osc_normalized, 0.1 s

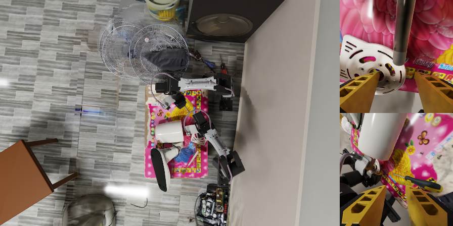R 311 -159 144, -15 44 -88, 60 -67 -44, 36. L 166 -23 16, 5 1 -100, 24 -97 1, 69. Camera 357 -47 1529, 0 -4 -100, -100 -4 0

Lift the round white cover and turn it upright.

[0.000, 0.000, 0.000, 0.000, 0.000, 0.000, 0.23, 0.001, 0.000, -0.003, 0.000, 0.000, 0.000, -0.44]
